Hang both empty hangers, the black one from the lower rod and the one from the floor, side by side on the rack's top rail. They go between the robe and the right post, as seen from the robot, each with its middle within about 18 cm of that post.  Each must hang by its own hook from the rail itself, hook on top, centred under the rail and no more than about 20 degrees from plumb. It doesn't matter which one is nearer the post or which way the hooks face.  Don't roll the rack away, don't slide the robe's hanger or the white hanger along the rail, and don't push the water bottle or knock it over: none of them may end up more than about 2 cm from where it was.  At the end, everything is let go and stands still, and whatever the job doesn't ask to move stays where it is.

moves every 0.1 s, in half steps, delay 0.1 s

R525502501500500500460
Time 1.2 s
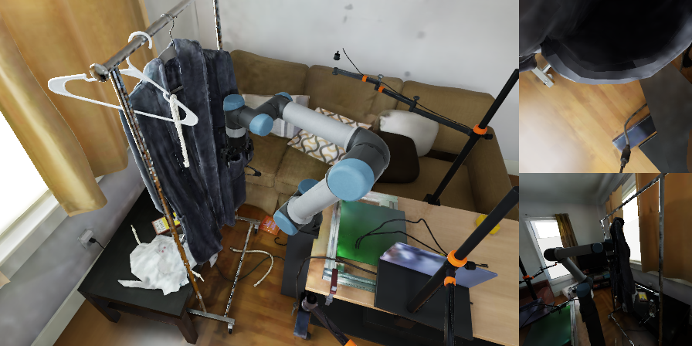C545 R476718482501600497584501555085

R549502503501502499460
R574516485504506499460
R580528466507508496462
R588556439511516495476
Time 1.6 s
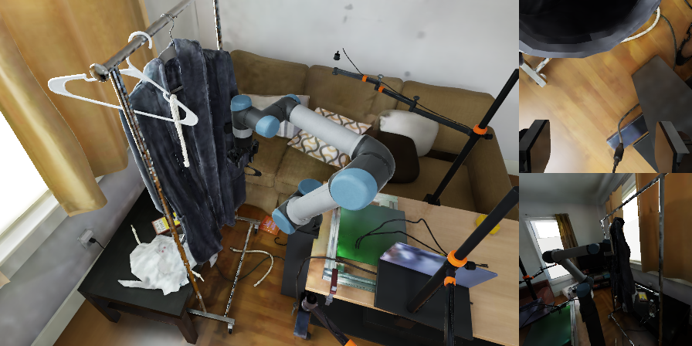C545 R486720480501600500585499552041

R591572428514522492489
R584584440514530495500
R575582460513534496500
R568584496509542495500
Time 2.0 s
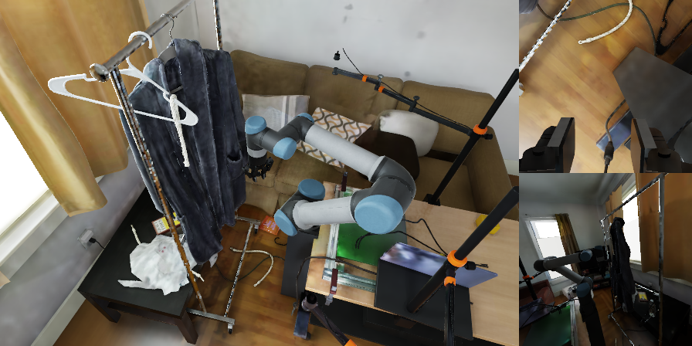C545 R501733470505600508593493537030

R567586519504546493500
R565592557497556491500
R561594577493562493500
R551602598492568491500
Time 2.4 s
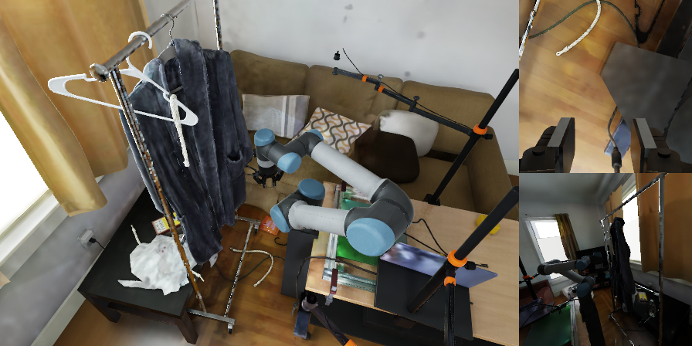C545 R513748478512599506599488505030

R541604602490568493500
R531612606492568491500
R527614604493566493500
R523620600495564491500
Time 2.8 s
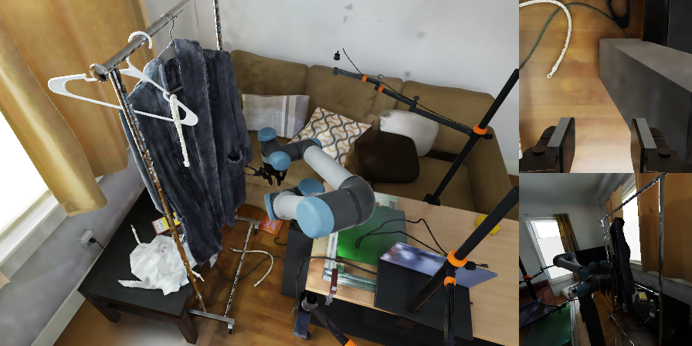C545 R518766498516599496592483464030

R524620595495564494500
R523626588496564493500
R524628584499562493500
R523636574502560493500
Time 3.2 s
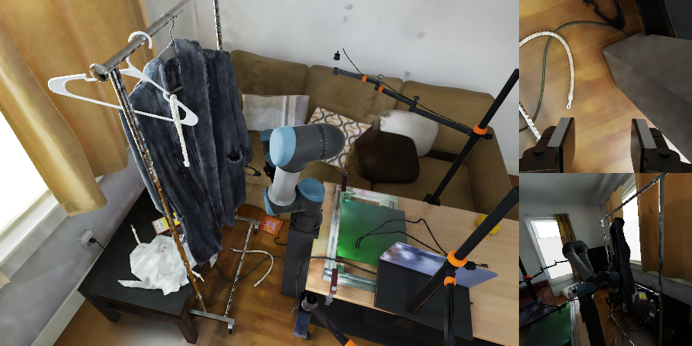C545 R522788516517598488570480431030

R523638569504560493500
R521642563509558492500
R521642560512558492500
R520644556512556492500
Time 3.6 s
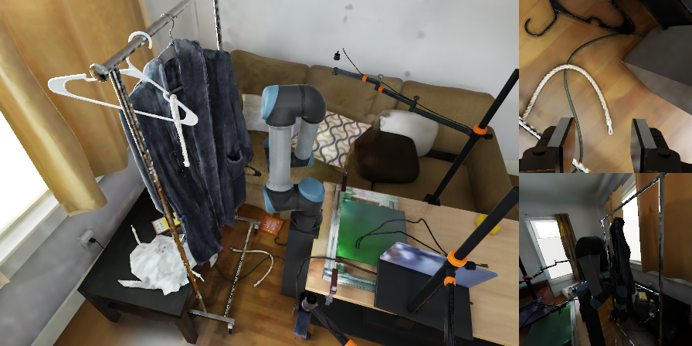C545 R527816530517598488535483408030

R518644551512554492500
R517648547512550492500
R521648543513550493500
R527650538513548496500
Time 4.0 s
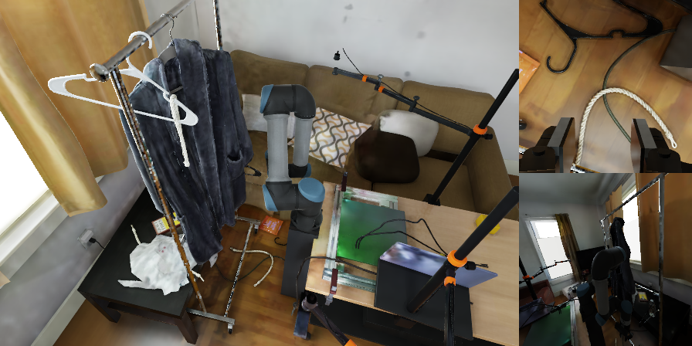C545 R529839539518598490507489401030

R533650532514548498500
R535650522513542499500
R536650515511538500500
R531638504507524502500
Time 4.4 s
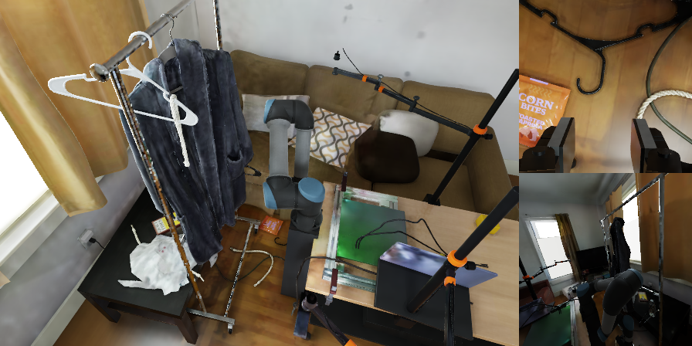C545 R535866545517598495480498402030

R527628497504516502500
R517598489501508501500
R512578486
R505540487
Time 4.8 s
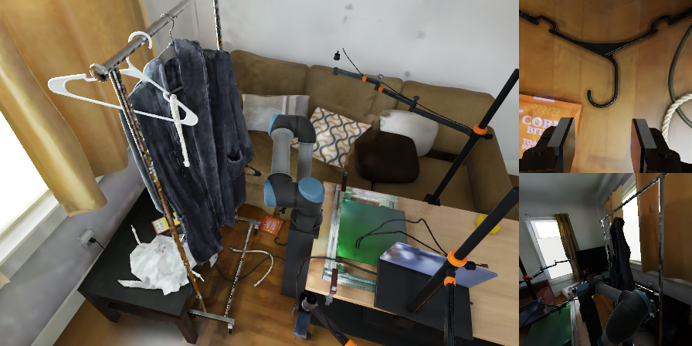C545 R539887544516599496473501404030

R503518492
R500500494
R500500494
R500500494
R500500494
R500500494
R499500496
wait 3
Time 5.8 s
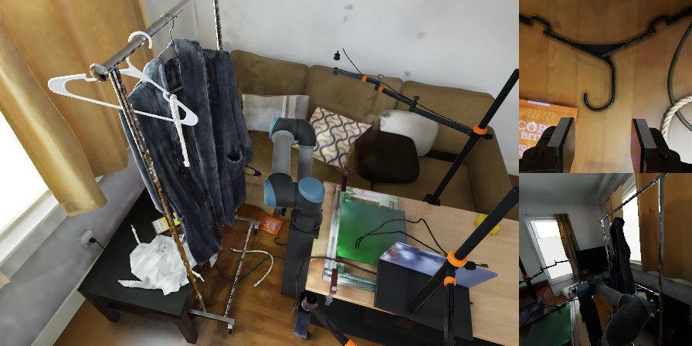C545 R540888544515599496473500404030

hold
R499528499500500500489
R499556499499500501489
R501602499499500501490
R501624499
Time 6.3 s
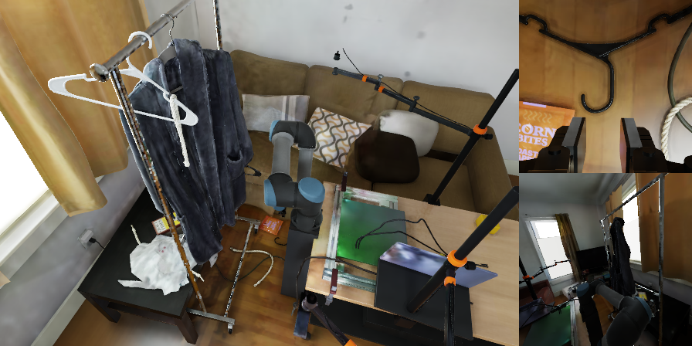C545 R539896543515599495473499404019

R501652499500498503500
R500658500
R500666497
R500664497501500501500
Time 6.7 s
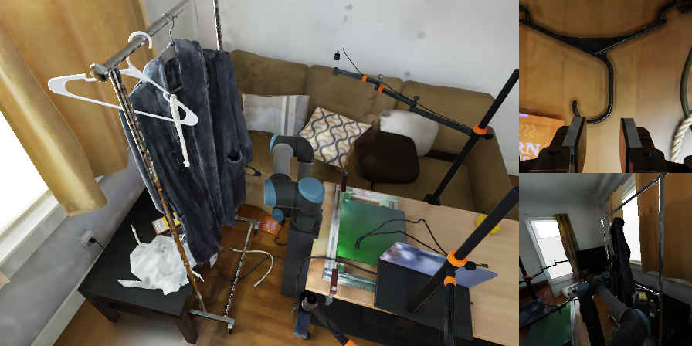C545 R539924543514599495474499404019

R499664496
R497664494501498501500
R492646494
R487630495
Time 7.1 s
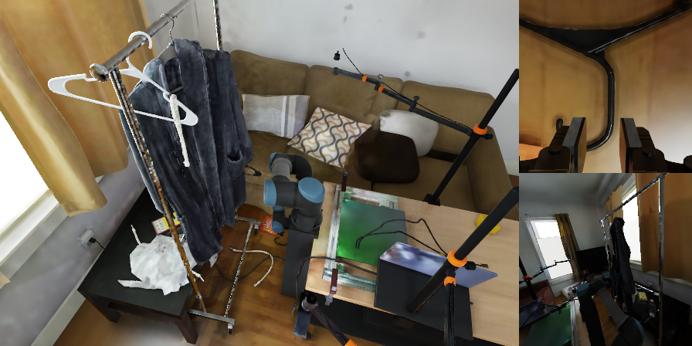C545 R539954542513599496474499403019

R484594498500498497500
R486572500
R492534500
R496514501
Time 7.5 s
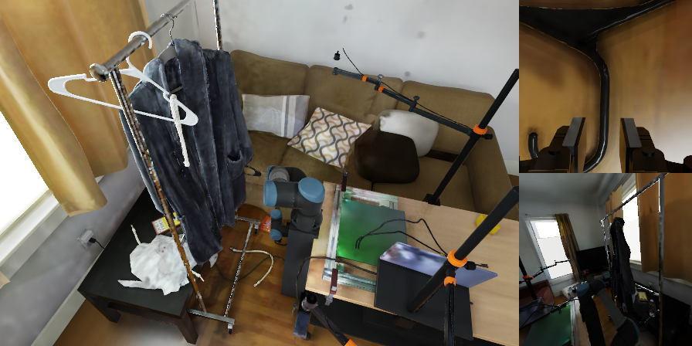C545 R537968541514599496475499403019

hold
hold
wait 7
R503520503
R503542503
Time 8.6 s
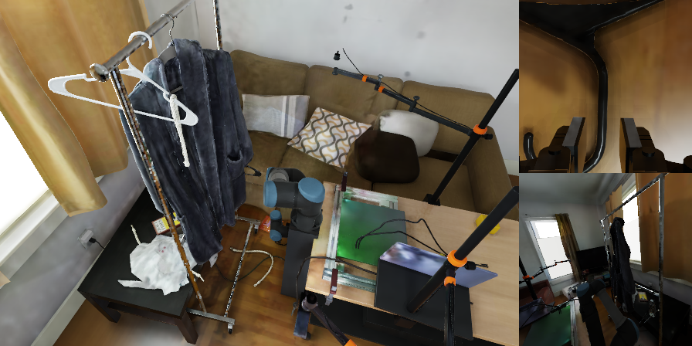C545 R536968541514599496475499403019

R503550500
R500544497
R502530496
R502524496
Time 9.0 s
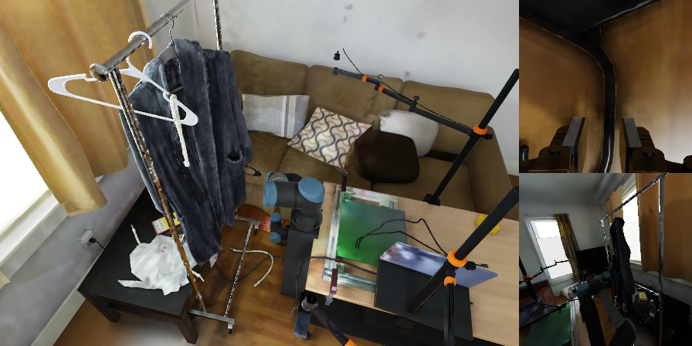C545 R537976542514599496475500403019

R502512493
R500506494
R500502494
R500502494
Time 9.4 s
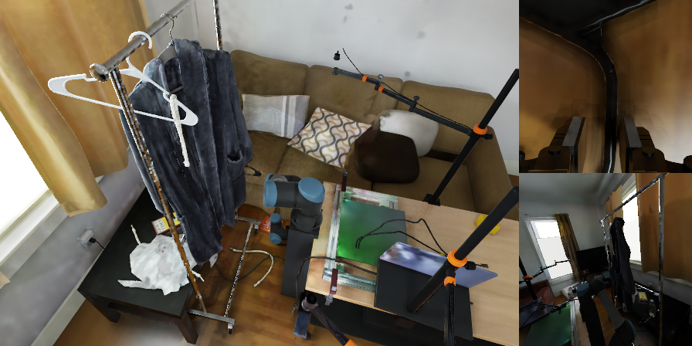C545 R537977542514599496475500403019

R500502494
R500502494
R500502494
hold
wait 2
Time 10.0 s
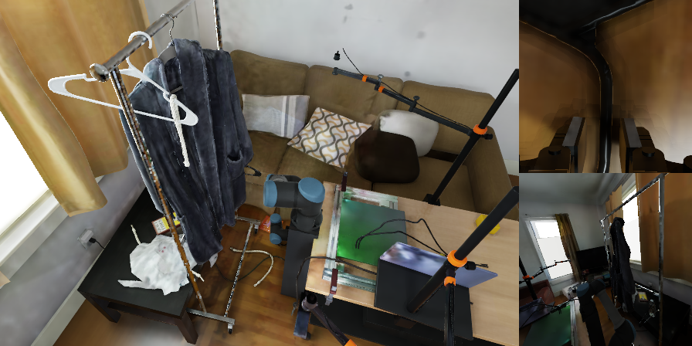C545 R537978541514599496475499403019

hold
R500500500501500499481
R500498500501500499481
R500498500500500500484
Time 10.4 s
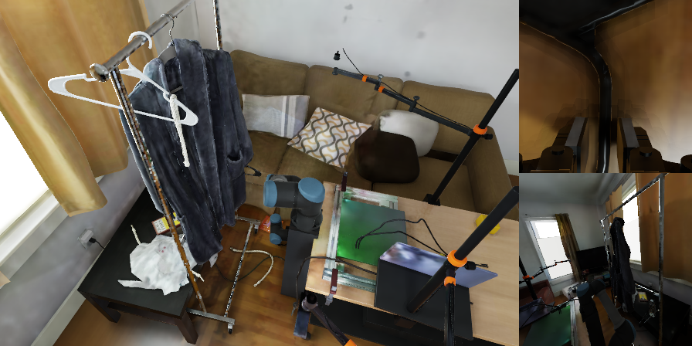C545 R537978541515599496475500403007

R500498500500500500494
R503498509500510500493
R505496514500518500493
R506496521499532501493
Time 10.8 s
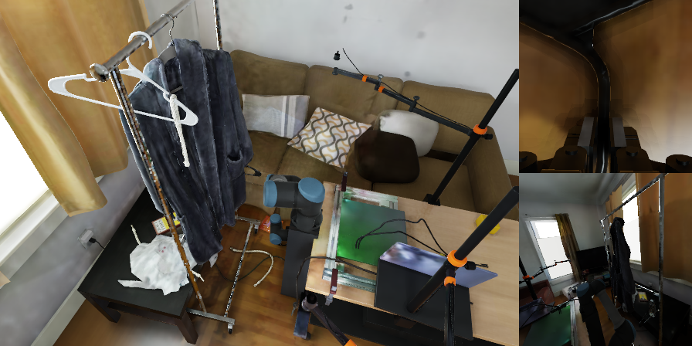C545 R537978541514599495470499404007

R508494529500538500493
R507492534500542503493
R507488537500542503493
R506482538500542506493
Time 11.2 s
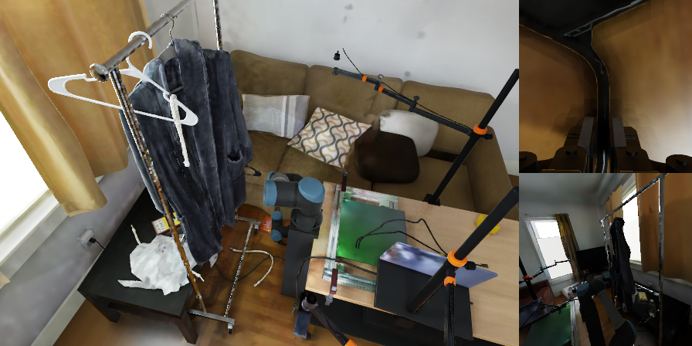C545 R538977545511599491448498414007

R505476534498542507493
R503474533498542507493
R503474533498542507493
R503482533500542506493
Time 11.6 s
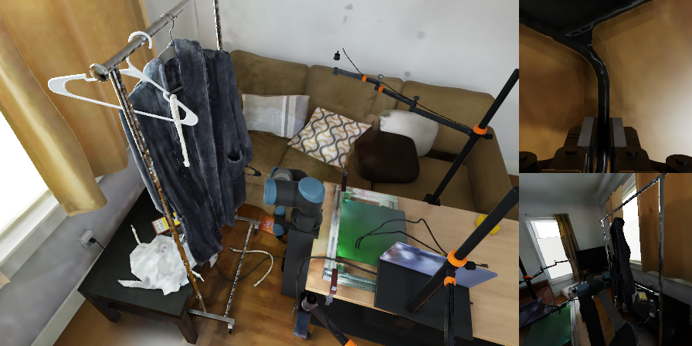C545 R539973550504599487428494431007

R502488531501542504493
R499496531500542500493
R498498532500542497493
R498506530500532494493
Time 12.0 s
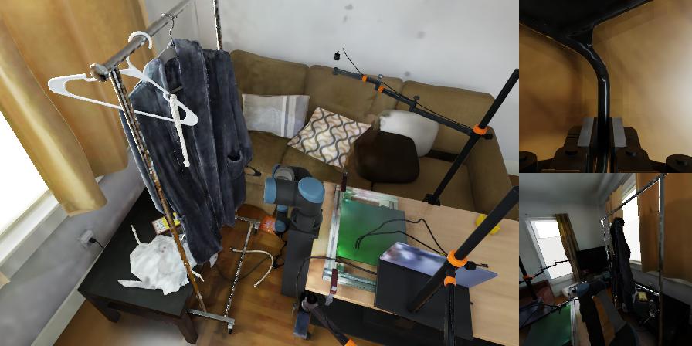C545 R539973554499599486411493455007

R496510525502524493493
R497508517502512496493
R498502507501506499493
hold
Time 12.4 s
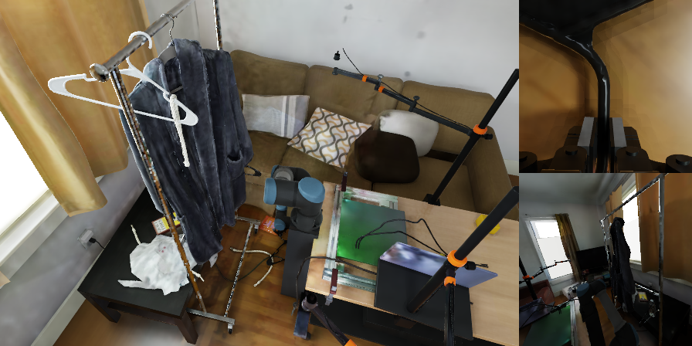C545 R538974557500599487408495462007

hold
hold
hold
R499500501500500500516
R499500501500500500516
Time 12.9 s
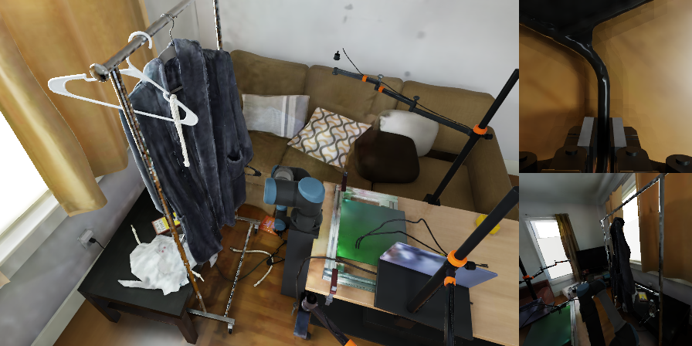C545 R538974557500599487408495462007

R499478499500496500516
R500458497500492500506
R499446490500470500500
R499450484503452500500
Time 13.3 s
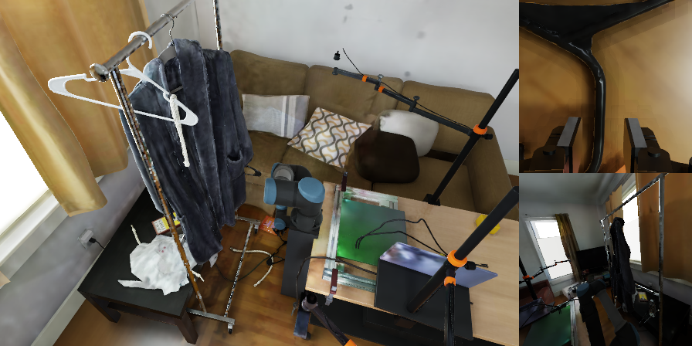C545 R538969555501599486410495457023

R498466474504424502500
R498478469504410502500
R495492466504398502500
R496498460503398500500
